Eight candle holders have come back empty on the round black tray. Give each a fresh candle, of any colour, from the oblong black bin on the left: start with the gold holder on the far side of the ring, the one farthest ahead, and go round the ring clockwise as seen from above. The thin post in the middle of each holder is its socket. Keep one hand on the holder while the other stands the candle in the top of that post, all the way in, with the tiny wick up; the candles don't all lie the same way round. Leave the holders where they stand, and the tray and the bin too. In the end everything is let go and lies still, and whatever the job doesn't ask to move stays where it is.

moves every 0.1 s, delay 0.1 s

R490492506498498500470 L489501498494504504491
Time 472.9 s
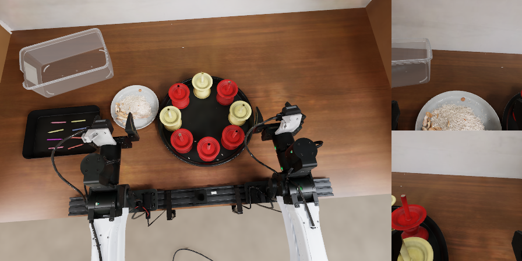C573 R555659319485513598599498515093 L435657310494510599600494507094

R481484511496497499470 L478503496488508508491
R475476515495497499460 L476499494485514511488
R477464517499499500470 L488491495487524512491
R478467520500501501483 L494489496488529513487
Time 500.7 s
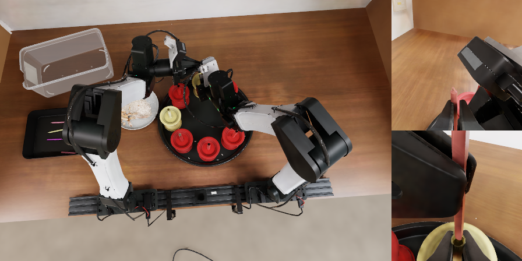C573 R501676356462545581590500543009 L502659355598510516517486402003

L500502500499500500498
L500504500498500500498
L500505500
L500506500497499500498
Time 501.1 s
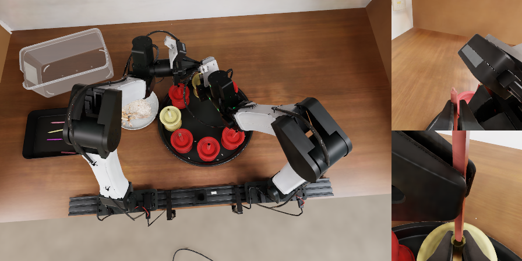C573 R501676356462545581590500543009 L502659355598510516517486402003

L500506500
L500506500
L499507500497499500498
L499507500496499500498
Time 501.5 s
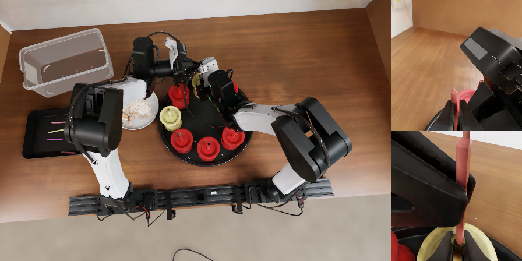C573 R501676356462545581590500543009 L502661355598511515517485403003

L499505499497499500498
L499504499497499500498
L499504499497499500498
L499504499
L499504499
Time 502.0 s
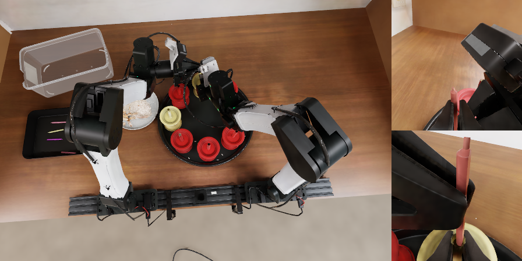C573 R501676356462545581590500543009 L502661355598511515517484403003

L499504499
L499504499
L499504499
L499504499
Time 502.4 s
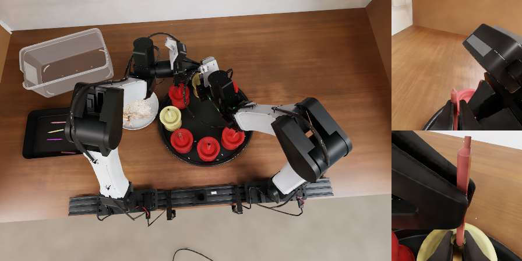C573 R501676356462545581590500543009 L502661355598511515517483403003

L499504499
L499503499
L499503499
L500500500500500500498
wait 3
L499500500504500501498
L498500500508500501498
L497500500511501502498
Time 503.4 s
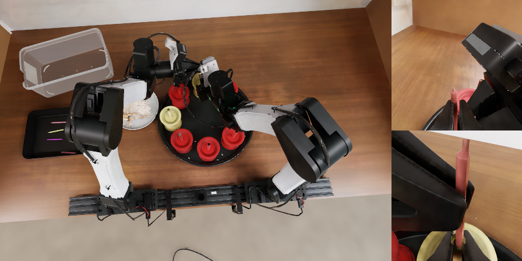C573 R501676356462545581590500543009 L502661355598510515517484403003

L497501501513501503498
L497502501510500502498
L498503502507499502498
L499506501504500502498
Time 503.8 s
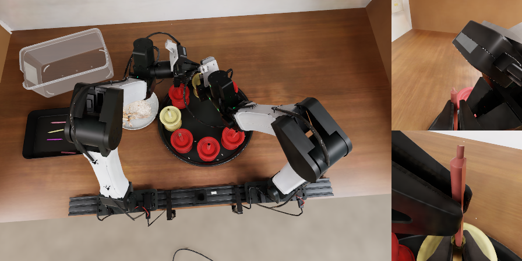C573 R501676356462545581590500543009 L502661354598510514515493401003

L500508499504500503498
L501509499504501503498
L500509499503500503498
L500508500
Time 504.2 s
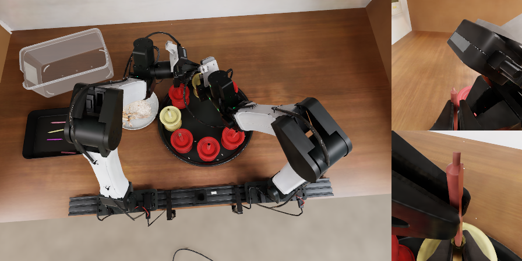C573 R501676356462545581590500543009 L502661354598511514514498401003

L500508501
L500508501
L500507501
L500504500
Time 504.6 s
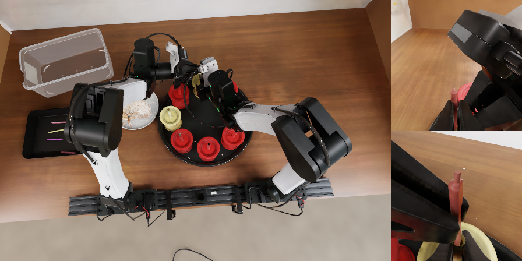C573 R501676356462545581590500543009 L502663354598513514515497401003

L500504500
L500504501
L500503501
L500503501
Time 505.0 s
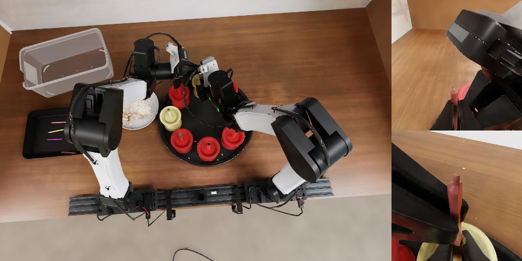C573 R501676356462545581590500543009 L502663354598513514514499401003

L500503501
L500501500499500500514
L500500500499500500511
L488491498499500502507
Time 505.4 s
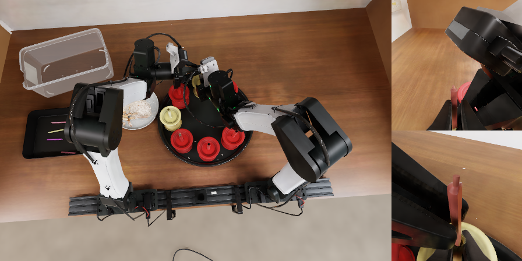C573 R501676356462545581590500543009 L502665354598514514515497401010

L477473496502500503500
L470462493505501504500
R500500500500500500504 L466457491510503505500
L461451496517502507500
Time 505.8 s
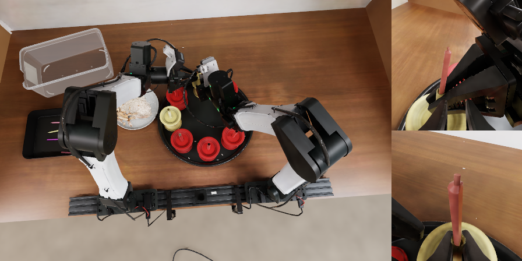C573 R501676356462545581590500543009 L496668349596525512517478404014

L463446501523503507500
R499493502502500502518 L462451503526503508500
R499491501502500502518 L460461503525503510500
R499490500502500502508 L457470501523502511500
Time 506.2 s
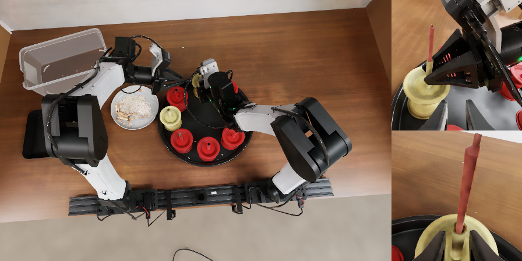C573 R502678355462547580590499543026 L484663344593536508518474405014

R502486496502499502500 L456474502523502512511
R504481491502498502500 L456477501521502513511
R505474489503497502500 L455479501519502514505
R504464493505493504500 L454481501518501515500
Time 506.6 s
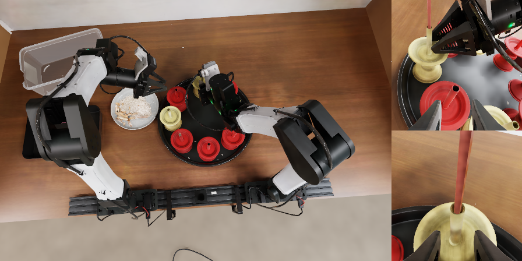C573 R503679352463550578590499544030 L470663339588547507519477405024

R504462495505490504500 L453483500517501515500
R504463496504487503500 L453484499515501515500
R505465497504484503500 L453484499514501516500
R504465498505482503500 L453484499514500517500
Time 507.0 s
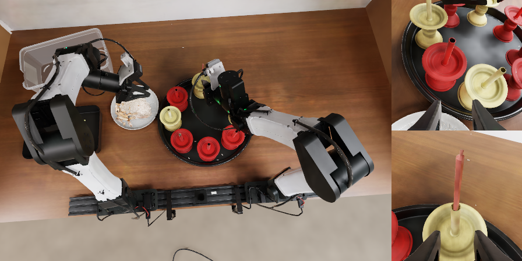C573 R506672349456550574586500551030 L457665334581559505521480404024

R503464499506480504500 L452485498512500517500
R504466499506478504500 L451485497511500517500
R506466500507478505500 L451487497511500518500
R507465500509477505500 L451488496510500518500
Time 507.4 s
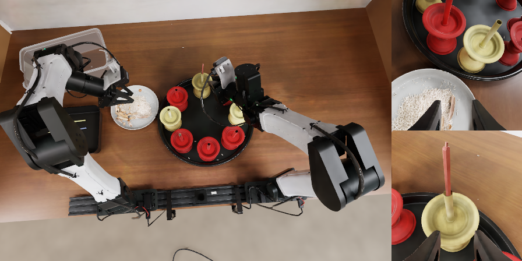C573 R511671348445553564577503564030 L443667330571570504523482404024

R509464500510476505500 L451487495509499518500
R510465500511476505500 L449487496509499519500
R511465500511476505500 L449487496508499519500
R511468499511476505500 L449487495508499519500
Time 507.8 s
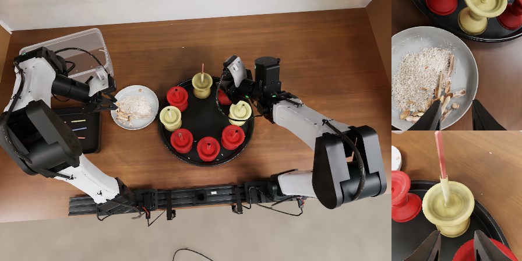C573 R517670346432553552564507577030 L429670325560580502525483405024

R512470500512476505500 L449488495507499519500
R513474501512476504500 L448488494507499520500
R512480501512478504500 L448488494506499520500
R511484503514479504500 L448488493506499520500
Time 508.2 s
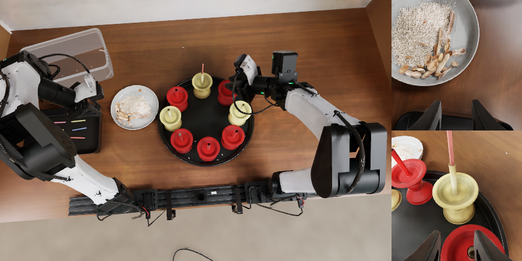C573 R523668344422551537548511587030 L416672320547588499527485405024

R511488504513481504500 L447488494506499520500
R509494506513484504500 L446489495506499521500
R507500507514486503500 L444489496506498521500
R507504507513488503500 L444490495506498521500
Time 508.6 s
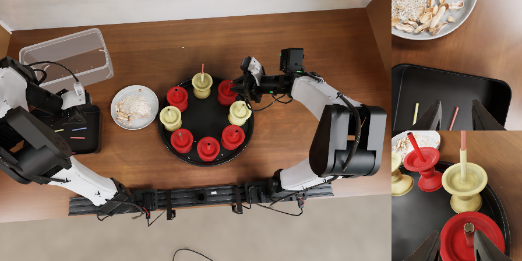C573 R527672342416549524533511594030 L403674314534594496529485406024

R505498508512492503500 L445493494505498521500
R503490510512495503500 L447497494504499521500
R501484511510497503500 L451500493503499519500
R501484511508499502500 L455508491502498517500
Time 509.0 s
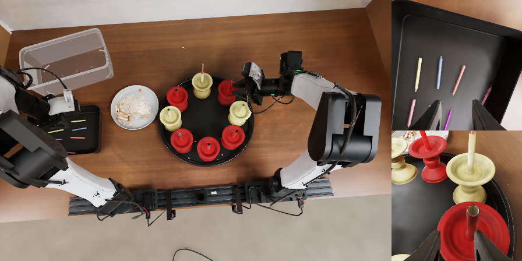C573 R528676341414547520526507596030 L388676311517599496532491406024

R502485511507499502500 L459515489501498516500
R502485511506499502500 L464517489500498514500
R502487509505500502500 L473510491500498511500
R501493504503500502500 L476508493501498509500
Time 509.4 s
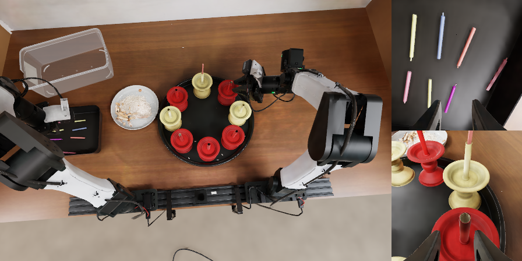C573 R529673344413545521525503597030 L378683307503600494533494406024

R500497501 L477506496502498509500
R500498501 L478506497502497509500
L480504497502497508500
L481502498502498507500
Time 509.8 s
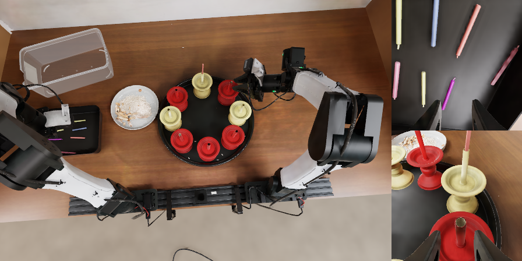C573 R529672344412543521525502597030 L373688305497600492534494406024

L482500498503498506500
L484499499503498506500
L485498500503497506500
L484498500503497506500
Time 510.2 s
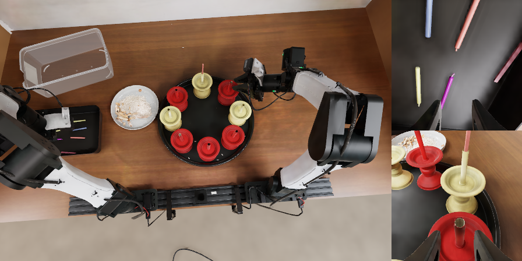C573 R529672344412543522525501597030 L371691304494599491534494406024

L484498500503497506500
L486496500504497505500
L488494502504498504500
L489493503504498504500
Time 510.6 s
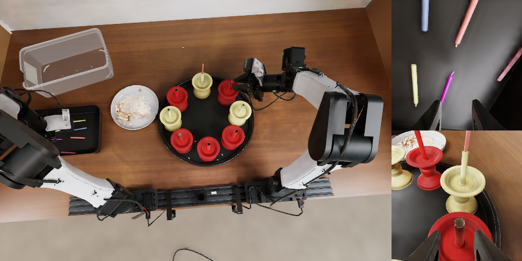C573 R529672344412543522525501597030 L369693303492599490534493406024

L489492503504498504500
L489491503505498504500
L490491504505498504500
L492491503504498503500
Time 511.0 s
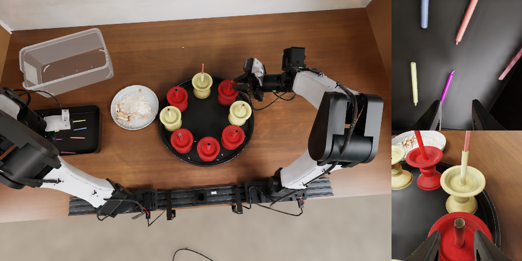C573 R529672344412543522525501597030 L368693303491599490535494406024

L495492503503499503500
L496492504503499503500
L497492503503499502500
L498493502
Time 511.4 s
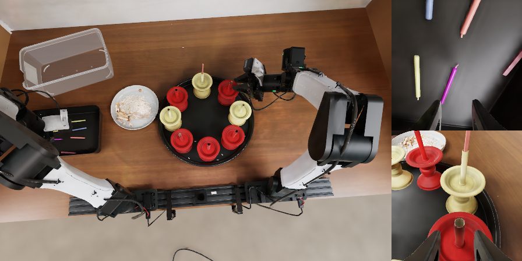C573 R529672344412543522525502597030 L367693303490599492535496407024

L499496501
hold
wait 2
R497504501 L500508501
R494508502 L499515501
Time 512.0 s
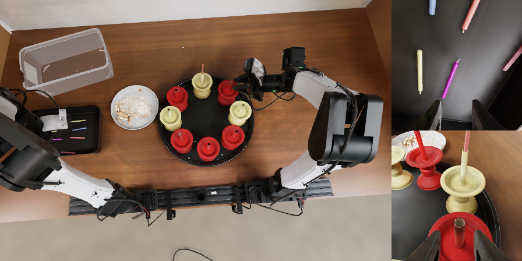C573 R529672345412543522525501597030 L366691303488599493536498407024

R492512501 L502521499
R492516497495500499500 L505524496498499497500
R490519494493499499500 L506524495497499497500
R490521493493499499500 L506525495497499496500
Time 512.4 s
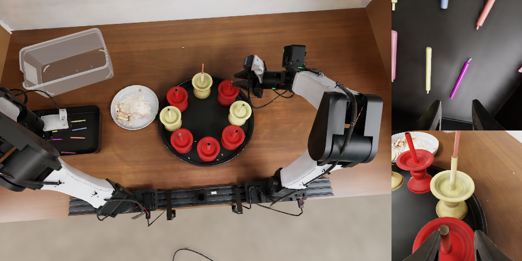C573 R528671348413542525526496596030 L365693305485599496536502407024

R491522493493499499500 L507525494496499496500
R492521493493499499500 L507525494496499496500
R492522493493499499500 L506524494497499496500
R492521493494499499500 L506523494497500496500
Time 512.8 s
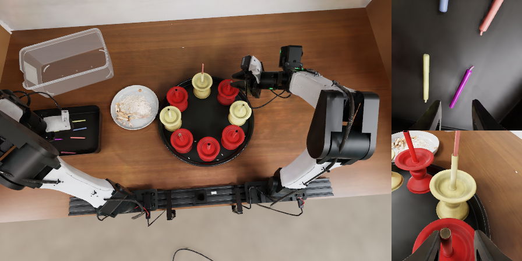C573 R527672348413542525526497597030 L365697305484599496536502407024

R493519492494499499500 L507520494496500496500
R494517492494499499500 L507518494496500495500
R495516492494499499500 L507516495496500496500
R495516492494499499500 L507515495497500496500
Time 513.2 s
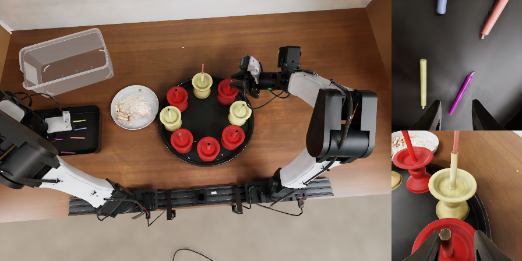C573 R526673348413542525526497597030 L365698305485599496536502407024

R495516492495499499500 L506514495497500496500
R496513493496499499500 L506514495497500496500
R498507496 L506512496497500497500
R499502499 L504508497
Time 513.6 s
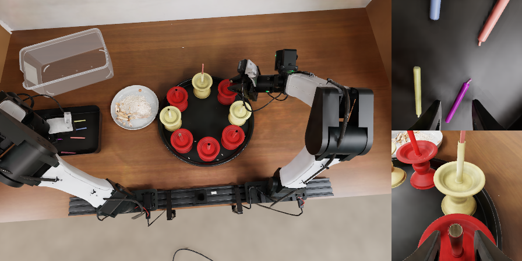C573 R525677346413544522525501597030 L365701304487599494536500407024

L502503499
L501502500
L501502500
L501502500
L501502500
L501502500
L501502500
L501502499
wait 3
L501502499
R500500500500500500477 L501501499500500499476
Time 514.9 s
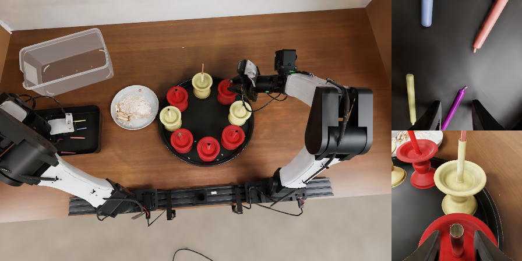C573 R525677346413544522525501597030 L366702304487599494536499407024

R500500500500500500477 L501501499500500499476
R500500500500500500491 L501501500500500499494
hold
hold
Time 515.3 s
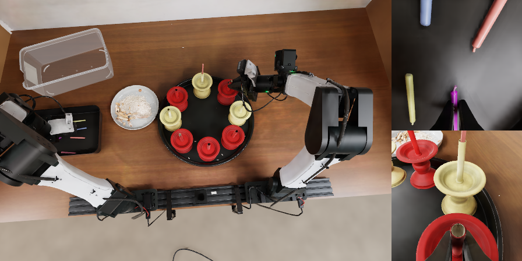C573 R525677346413544522525501597010 L366702303487599493536498407003

hold
R500501499499500500505
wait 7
L504479501502499496498
L507456501504497493498
L513436509509495490498
L511421521515493493498
L518416524519492493498
